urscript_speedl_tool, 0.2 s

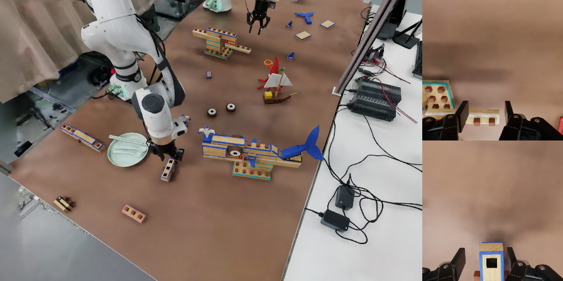R -185 858 498, -1 100 1, 97 1 -26, 59. L 253 767 1324, -18 92 -34, 90 2 -44, 52. Camera 901, -1 82 57, 100 1 0

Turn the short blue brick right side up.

speedl(in_tool([-0.002, -0.003, -0.001, 0.00, 0.00, 0.00]), a=5) # right
rq_move(83) # right
speedl(in_tool([0.000, 0.000, 0.000, 0.00, 0.00, 0.00]), a=5) # left
rq_move(105) # left
